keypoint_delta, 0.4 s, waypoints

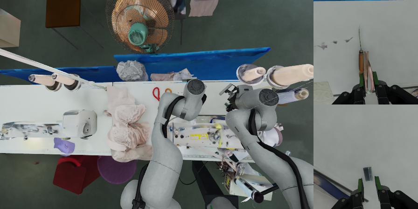R 390 863 39, 4 100 -4, 67 0 74, 27. L 126 854 62, 6 99 -10, 99 -5 10, 20. Camera 902, -10 99 5, 100 10 0

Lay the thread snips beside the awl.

R500500500497500497503500503 L527512513481501494520499501
